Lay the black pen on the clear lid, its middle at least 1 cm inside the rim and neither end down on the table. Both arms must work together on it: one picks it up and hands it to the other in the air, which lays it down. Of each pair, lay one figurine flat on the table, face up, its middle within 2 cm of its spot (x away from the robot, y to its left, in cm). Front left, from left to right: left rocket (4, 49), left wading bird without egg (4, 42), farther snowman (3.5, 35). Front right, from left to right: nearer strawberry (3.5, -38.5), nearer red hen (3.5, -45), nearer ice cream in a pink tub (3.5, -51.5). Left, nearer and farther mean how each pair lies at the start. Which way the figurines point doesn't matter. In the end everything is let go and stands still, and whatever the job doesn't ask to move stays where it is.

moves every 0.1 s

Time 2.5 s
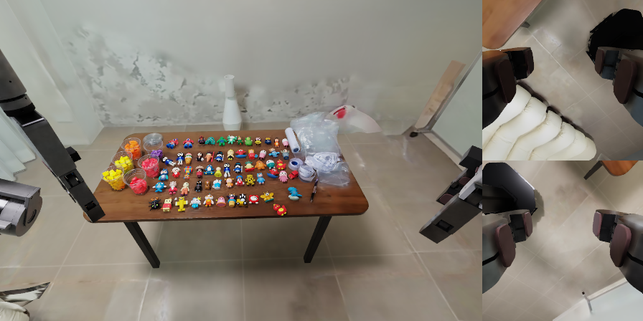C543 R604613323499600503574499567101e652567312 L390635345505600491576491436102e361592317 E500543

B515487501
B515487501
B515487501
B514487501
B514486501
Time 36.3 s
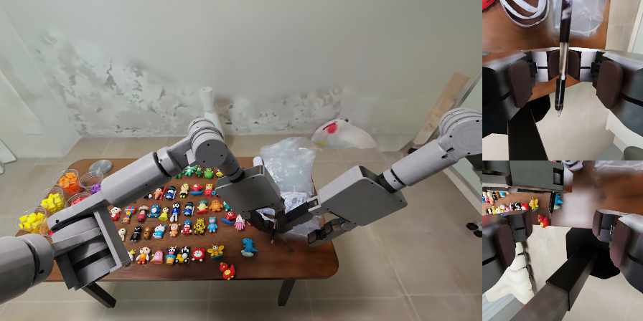C544 R538657337446584506584554490101e656606293 L529679353548588494587452490014e411608316 E500543

R502496500 L499498500501500502500
R502497500 L499499500
R502497499e507490500 L500498500500500501500
R502497499e508489500 L499498500
R502498500 L499498500500500501500
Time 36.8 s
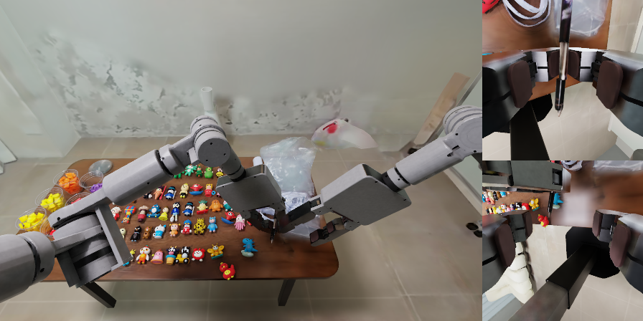C544 R539655337446584506584554490101e658603293 L528678353546589494588454489014e413607316 E500543

R501498500 L499499500500499502500
R501498500
R501498500 L500499500
R501497500e506490500 L499499500500500501500
R501497499e507488500 L499499500
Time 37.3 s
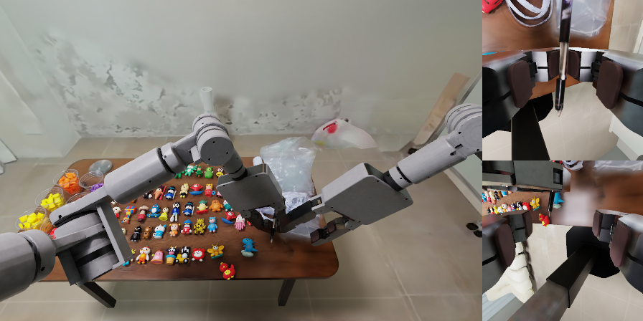C544 R539654336446584506584554490101e660601293 L528678353544590495589456490014e414605317 E500543

R503499500 L500498501501500501500
R502498500 L499499500501500502500
R501498500 L499499500
R501498500 L499498500
R501498500e506490500 L499499500500500501500
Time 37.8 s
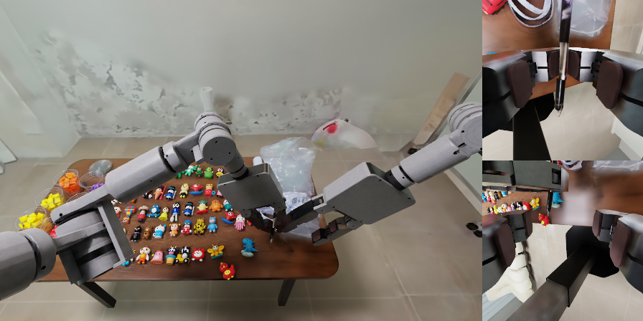C544 R540653336446584506584554490101e661599292 L527677353542591495590457489014e414604317 E500543

Re505490500
hold
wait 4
B504504500
B508507500
B512510500
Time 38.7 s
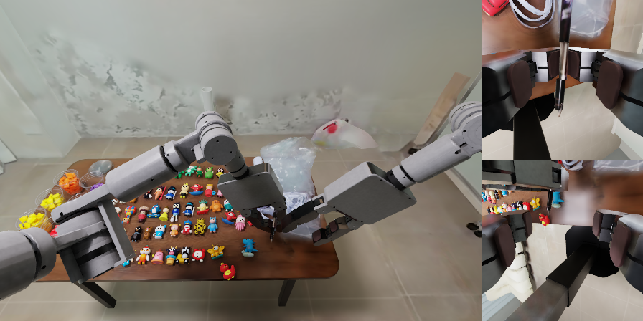C544 R540653336446584506584554491101e662597293 L527677354542591495590458489014e415604318 E500543

B514512500
B515513500
B515513500
B515514500
B515514500
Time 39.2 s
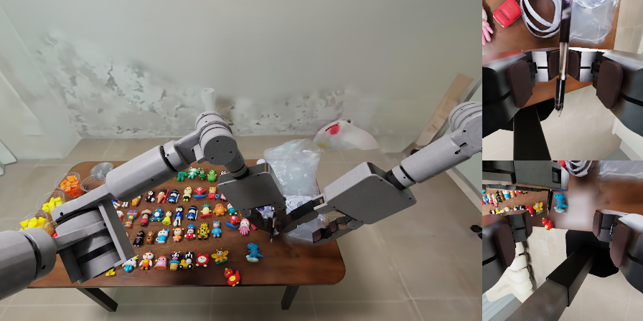C543 R547649338446584505584554492101e670593296 L534673355542591496590458491014e422600318 E500543

B514514500
B514513500
B514513500
B515513500
B515513500
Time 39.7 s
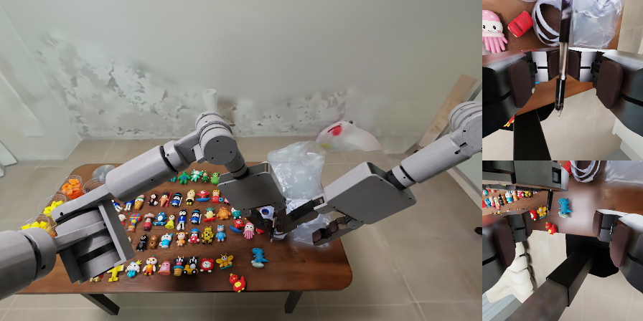C542 R542648337446584506584554490101e664592292 L529672355542591495590458489014e417599320 E500543

B515513500
B515513500
B515513500
B515513500
B515514500
